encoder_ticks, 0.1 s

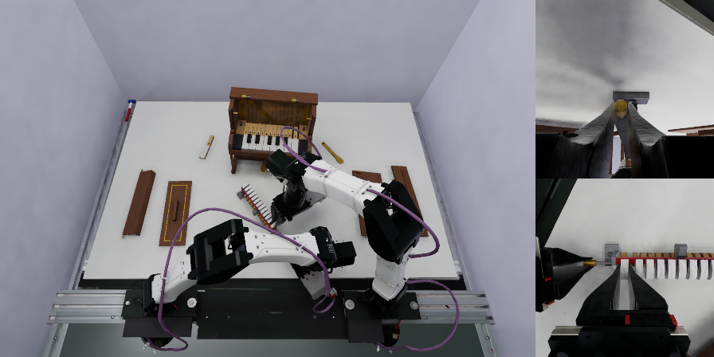R joints 43 107 80 -62 -9 99, 216 -19 90, -9 12 -99, 82 57 -1, 9. L joints -80 129 97 -65 -17 67, 155 -56 31, 27 16 -95, -55 83 -1, 11. Camera -159 19 971, 51 -1 -86, 1 -100 1
2542,3265,2963,1342,1944,3170,9,1140,3514,3154,1306,1853,2805,11

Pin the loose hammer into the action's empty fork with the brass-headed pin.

2542,3265,2963,1342,1944,3170,0,1145,3517,3158,1299,1851,2806,0
